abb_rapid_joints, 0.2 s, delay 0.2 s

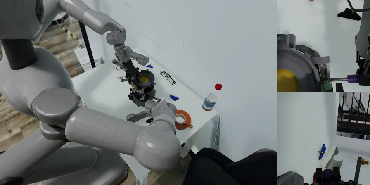R joints 78 51 -119 -82 -60 -43 -43, 353 -86 111, -13 91 -38, -10 37 92, 14. L joints -105 23 116 -97 -95 40 -7, 412 -57 181, 13 -45 -88, -96 -27 -1, 18. Camera 21 -565 878, 39 49 -78, 78 -63 0
T_ROB_R: MoveAbsJ [78.0,51.2,-119.3,-81.6,-59.6,-43.2,-42.9], vmax, fine, tool0;
T_ROB_R: g_MoveTo 13.5;
T_ROB_L: MoveAbsJ [-104.5,22.8,115.7,-96.8,-94.5,40.1,-7.4], vmax, fine, tool0;
T_ROB_L: g_MoveTo 18.2;

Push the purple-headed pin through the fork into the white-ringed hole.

T_ROB_R: MoveAbsJ [78.0,49.3,-119.1,-79.2,-59.4,-43.9,-43.8], vmax, fine, tool0;
T_ROB_R: g_MoveTo 0.0;
T_ROB_L: MoveAbsJ [-108.1,25.7,114.9,-99.3,-95.3,42.0,-9.1], vmax, fine, tool0;
T_ROB_L: g_MoveTo 17.2;
